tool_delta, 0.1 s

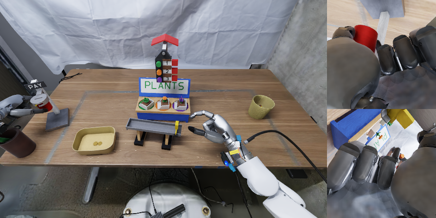R 102 453 355, -94 26 21, -22 -1 -98, 40, tips -73 -140 220, -71 -190 221, -31 -144 124, -10 -148 122, 4 -150 110. L -551 493 475, 47 78 42, -70 3 72, 44, tips -55 135 228, -54 191 229, -23 143 133, -4 147 129, 10 155 118. Camera 612, -1 73 69, 100 1 0

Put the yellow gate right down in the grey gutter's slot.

R497500499500499499503t500500500i500500500m500500500 L500500500500500500456t500500500l500500500
